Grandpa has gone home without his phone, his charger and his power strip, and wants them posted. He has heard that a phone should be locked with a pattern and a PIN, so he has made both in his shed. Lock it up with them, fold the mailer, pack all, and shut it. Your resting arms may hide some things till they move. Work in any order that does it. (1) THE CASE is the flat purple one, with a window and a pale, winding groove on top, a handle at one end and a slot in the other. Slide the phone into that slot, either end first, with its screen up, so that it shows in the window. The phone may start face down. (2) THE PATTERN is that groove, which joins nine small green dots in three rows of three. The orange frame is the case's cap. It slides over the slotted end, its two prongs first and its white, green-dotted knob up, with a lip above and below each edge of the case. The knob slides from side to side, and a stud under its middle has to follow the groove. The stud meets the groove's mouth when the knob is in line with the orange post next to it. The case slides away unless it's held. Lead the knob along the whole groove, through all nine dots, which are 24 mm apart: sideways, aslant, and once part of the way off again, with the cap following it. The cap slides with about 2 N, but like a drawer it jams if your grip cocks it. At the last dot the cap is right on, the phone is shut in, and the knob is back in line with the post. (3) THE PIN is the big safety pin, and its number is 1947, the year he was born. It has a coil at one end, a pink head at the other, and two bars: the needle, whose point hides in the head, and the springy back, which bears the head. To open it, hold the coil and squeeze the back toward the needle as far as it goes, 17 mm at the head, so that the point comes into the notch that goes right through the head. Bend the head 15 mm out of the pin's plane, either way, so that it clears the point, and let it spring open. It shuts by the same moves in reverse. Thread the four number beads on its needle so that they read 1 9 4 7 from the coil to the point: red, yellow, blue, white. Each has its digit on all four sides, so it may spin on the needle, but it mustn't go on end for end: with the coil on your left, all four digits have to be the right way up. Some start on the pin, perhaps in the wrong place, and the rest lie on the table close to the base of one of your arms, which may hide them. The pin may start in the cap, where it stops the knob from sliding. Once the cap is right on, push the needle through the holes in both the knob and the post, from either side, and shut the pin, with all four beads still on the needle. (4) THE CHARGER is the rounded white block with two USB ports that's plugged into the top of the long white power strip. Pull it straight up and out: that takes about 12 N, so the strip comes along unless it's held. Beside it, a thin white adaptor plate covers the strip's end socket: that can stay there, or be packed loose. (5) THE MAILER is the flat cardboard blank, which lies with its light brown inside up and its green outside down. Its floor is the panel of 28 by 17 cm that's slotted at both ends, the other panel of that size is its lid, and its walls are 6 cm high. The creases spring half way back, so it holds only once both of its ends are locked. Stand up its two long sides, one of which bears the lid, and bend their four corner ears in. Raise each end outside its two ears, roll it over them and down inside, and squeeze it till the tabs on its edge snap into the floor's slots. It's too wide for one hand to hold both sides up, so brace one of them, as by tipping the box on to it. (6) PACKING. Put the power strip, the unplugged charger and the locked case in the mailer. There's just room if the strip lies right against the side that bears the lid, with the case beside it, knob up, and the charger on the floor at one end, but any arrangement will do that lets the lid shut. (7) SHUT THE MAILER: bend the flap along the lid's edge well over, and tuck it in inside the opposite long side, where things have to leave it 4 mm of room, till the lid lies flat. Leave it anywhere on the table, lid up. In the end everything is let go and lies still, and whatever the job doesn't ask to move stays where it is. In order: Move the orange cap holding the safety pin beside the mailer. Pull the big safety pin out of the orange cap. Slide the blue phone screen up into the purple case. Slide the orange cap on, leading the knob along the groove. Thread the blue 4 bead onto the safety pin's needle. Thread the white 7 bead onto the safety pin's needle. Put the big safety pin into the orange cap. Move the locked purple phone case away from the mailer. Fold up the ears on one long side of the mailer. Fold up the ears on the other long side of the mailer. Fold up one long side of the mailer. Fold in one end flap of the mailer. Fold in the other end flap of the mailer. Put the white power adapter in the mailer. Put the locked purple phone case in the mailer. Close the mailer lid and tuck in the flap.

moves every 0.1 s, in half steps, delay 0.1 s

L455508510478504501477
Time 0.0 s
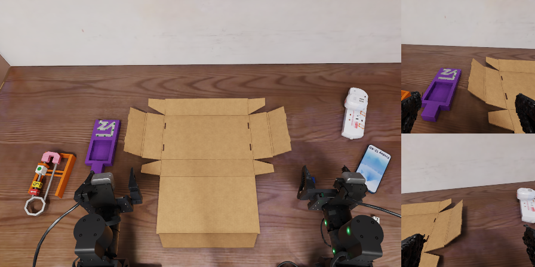C561 R579661314503509600600504497093 L447663314491516598600500510093

L409514522457506499477
L395502529447518499489
L419472542456542500500
L422466549459548505500
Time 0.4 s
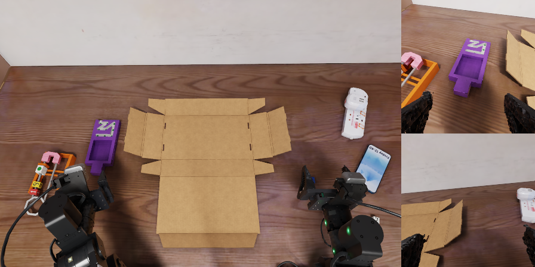C561 R579661314503509600600504497093 L425672315485552584598496520071

L408472550460546509500
L393482551461540514500
L378490549461536518500
L373506546460532519500
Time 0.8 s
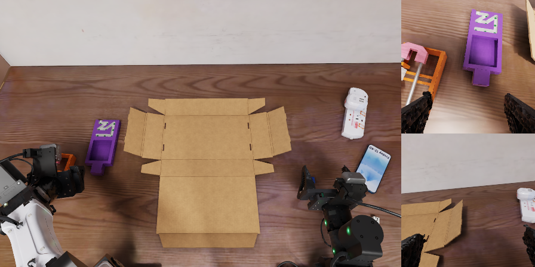C561 R579661314503509600600504497093 L410676321503577564599491506071

L365522542455528520500
L361534537453524520500
L356542533453522520500
L396524521470516520500
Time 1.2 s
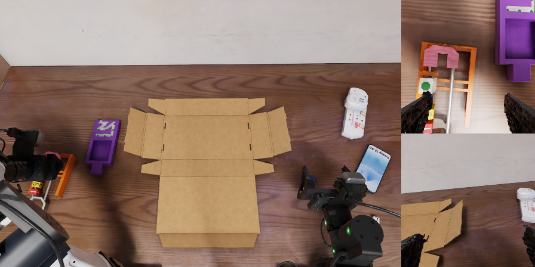C561 R579661314503509600600504497093 L391683327510592538600491496071

L435506510486510518500
L468486504498506514500
L476482508503506510500
L481486509503504508500
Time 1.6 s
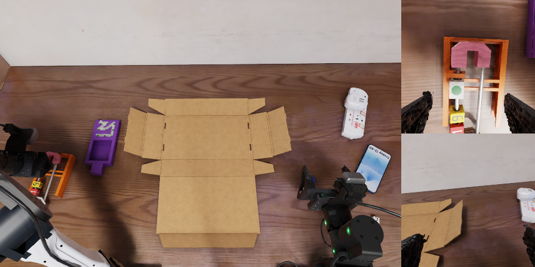C561 R579661314503509600600504497093 L385686327507595531600495493071

L483486510503504508500
L483486510505504506500
L483484510505504506500
L483484510505504506500
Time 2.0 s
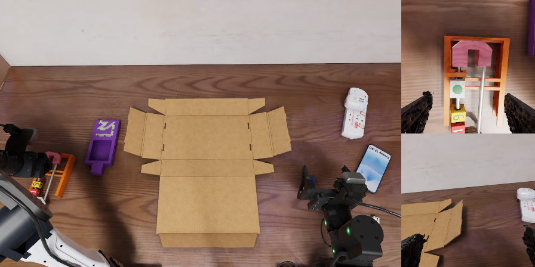C561 R579661314503509600600504497093 L385686327506595530600496493071

L483484510505502506500
L484484512505502506500
L483484510505502506500
L484484512505502506500
L484484512505502506500
L484484512505502506500
L484484512506502505500
L484484512506502505500
L487486509505502504500
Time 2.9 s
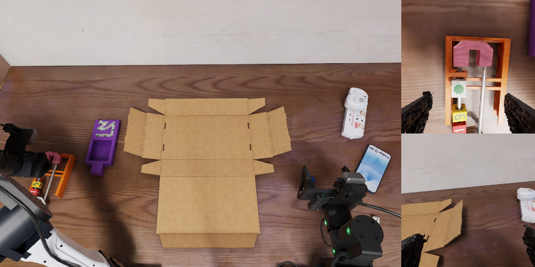C561 R579661314503509600600504497093 L385686327506595530600496493071

L487488509505502504500
L487488509505502504500
L487488509505502504500
L487488509505502504500
L487488509505502504500
L487488509505502504500
L487488509505502504500
L490492507
L496498505
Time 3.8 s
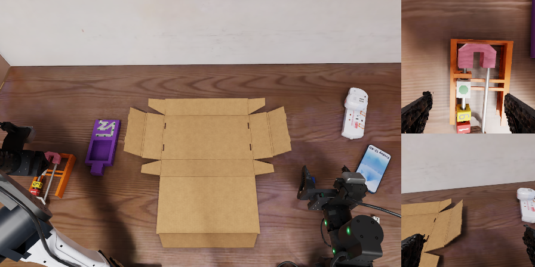C561 R579661314503509600600504497093 L383684328504595532600498492071

hold
hold
hold
L493520500500502500468
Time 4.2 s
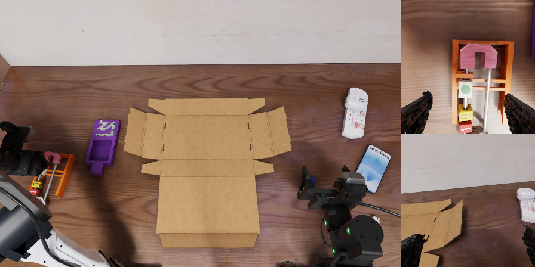C561 R579661314503509600600504497093 L383684328504595532600499492071

L488536497500502500468
L491536494499502498485
L500540490
L507542492498502494500
